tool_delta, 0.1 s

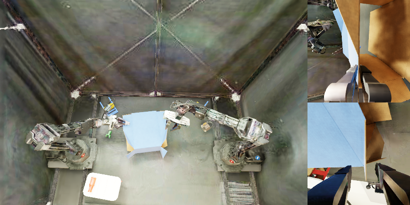R 100 1032 342, -37 89 -26, 92 31 -24, 26. L -142 1085 390, 95 30 13, -29 96 -4, 2. Camera 1239, 1 90 44, 100 -1 0

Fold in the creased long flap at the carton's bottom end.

R494503517499499500501 L500500500500500500498
